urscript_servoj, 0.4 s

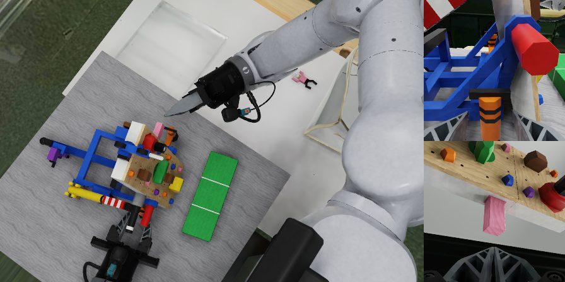R joints -31 -30 -35 -77 -47 -2 -82, 345 -160 312, 37 90 22, -31 -10 95, 0. L joints 41 -41 26 -84 -49 -40 -9, 300 27 169, 27 -93 -26, -96 -28 0, 35. Camera 124 22 1240, 13 -19 -97, -83 -56 0
servoj([-0.5495, -0.5282, -0.6181, -1.3429, -0.8128, -0.0398, -1.4385]) # right
rq_move(255) # right
servoj([0.7130, -0.7149, 0.4622, -1.4684, -0.8513, -0.7026, -0.1526]) # left
rq_move(143) # left

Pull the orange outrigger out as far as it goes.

rq_move(255) # left
